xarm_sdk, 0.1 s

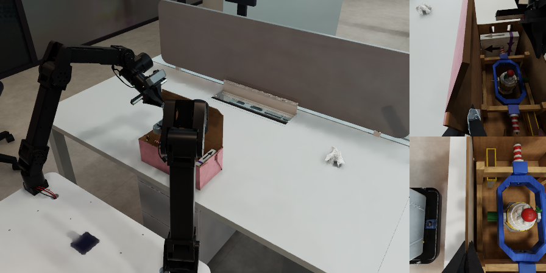R 298 -23 93, 2 59 -81, 100 -1 2, 3. L 427 112 171, 4 -87 -50, -99 2 -12, 4. Camera -411 -663 833, 67 48 -57, 58 -81 0
right.set_servo_cartesian([298.2, -23.2, 92.6, 178.9, -36.4, 90.3])
right.set_gripper_position(25)
left.set_servo_cartesian([427.1, 112.3, 171.4, -166.7, -59.2, -102.9])
left.set_gripper_position(41)

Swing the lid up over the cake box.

right.set_servo_cartesian([295.1, -26.6, 86.7, 180.5, -35.5, 89.3])
right.set_gripper_position(0)
left.set_servo_cartesian([428.8, 111.4, 173.3, -164.5, -59.3, -105.2])
left.set_gripper_position(0)
